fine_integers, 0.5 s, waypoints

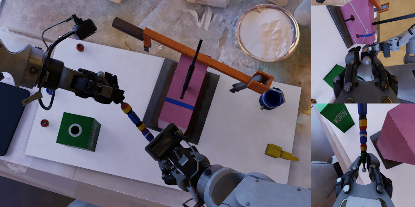R 270 26 73, 16 68 -71, 90 -39 -17, 17. L 345 159 161, 15 -89 -44, -18 -46 87, 24. Camera 222 25 864, 18 7 -98, 36 -93 0
27004,2565,7266,-21320,-12960,-7141,1684,34493,15872,16054,20311,-908,2729,2379

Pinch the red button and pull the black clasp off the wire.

27024,2556,7257,-21331,-12954,-7151,0,35319,16955,16887,20332,-913,2877,0
